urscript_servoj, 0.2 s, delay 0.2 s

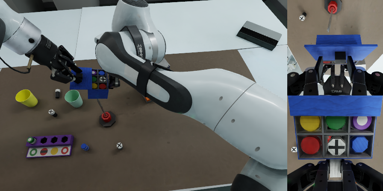R joints 52 24 -21 -76 27 107 -65, 533 93 268, -5 35 -94, 100 8 -2, 19. L joints -23 -6 6 -101 -25 100 -104, 521 193 357, -1 -44 -90, 100 8 -5, 46. Camera 145 -5 810, 51 -5 -86, -10 -99 0
servoj([0.9083, 0.4204, -0.3600, -1.3197, 0.4682, 1.8728, -1.1341]) # right
rq_move(199) # right
servoj([-0.4001, -0.1038, 0.1106, -1.7628, -0.4358, 1.7463, -1.8175]) # left
rq_move(123) # left

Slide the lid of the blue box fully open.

servoj([0.9083, 0.4204, -0.3600, -1.3206, 0.4682, 1.8733, -1.1341]) # right
rq_move(255) # right
servoj([-0.3991, -0.0734, 0.1040, -1.7332, -0.4342, 1.7447, -1.8242]) # left
rq_move(136) # left
